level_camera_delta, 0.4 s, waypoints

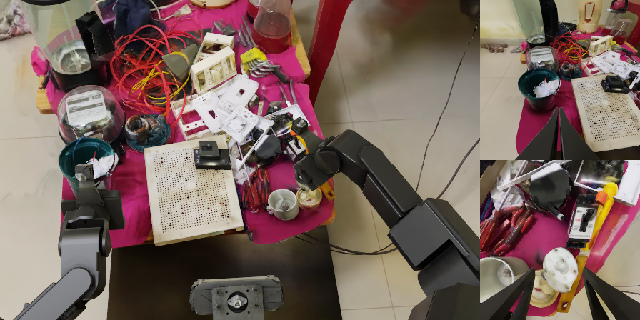R 154 1034 681, -29 90 32, 73 0 69, 62. L -261 892 549, -5 41 91, 100 0 6, 2. Camera 1094, 0 83 57, 100 0 0

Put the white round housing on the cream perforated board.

R499518504499500499501 L500500500500500500501
